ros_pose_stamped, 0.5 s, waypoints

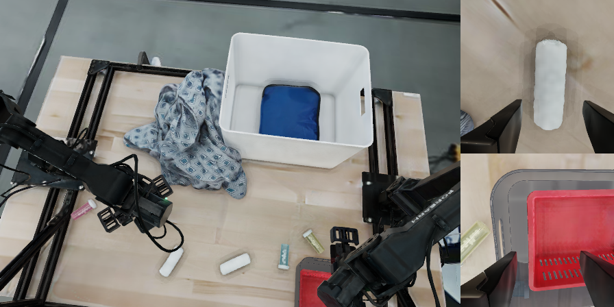R -211 -278 114, -15 0 -99, -99 -1 15, 45. L -94 211 48, 2 2 -100, -64 76 0, 44. Camera -230 -25 873, 36 3 -93, 11 -99 2
right_pose: {position: {x: -0.2113, y: -0.2784, z: 0.1138}, orientation: {x: 0.707, y: -0.703, z: -0.054, w: 0.051}}
right_gripper: {position: 0.0453}
left_pose: {position: {x: -0.0937, y: 0.2115, z: 0.0484}, orientation: {x: -0.343, y: 0.939, z: 0.005, w: 0.011}}
left_gripper: {position: 0.0437}

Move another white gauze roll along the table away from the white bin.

right_pose: {position: {x: -0.2112, y: -0.2785, z: 0.1138}, orientation: {x: 0.708, y: -0.703, z: -0.053, w: 0.051}}
right_gripper: {position: 0.0461}
left_pose: {position: {x: -0.0959, y: 0.2095, z: 0.0142}, orientation: {x: -0.344, y: 0.939, z: 0.007, w: 0.011}}
left_gripper: {position: 0.0441}
